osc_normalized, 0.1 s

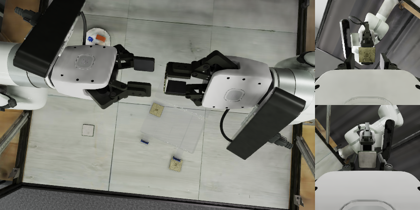R -48 -7 345, 0 100 -1, 50 0 86, 40. L -48 38 343, 0 -100 0, 86 0 -50, 54. Camera -123 13 708, 7 1 -100, 10 -100 0

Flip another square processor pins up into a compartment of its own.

[0.000, 0.000, 0.000, 0.000, 0.000, 0.000, 0.33, 0.000, -0.016, -0.001, 0.000, 0.000, 0.000, -0.22]
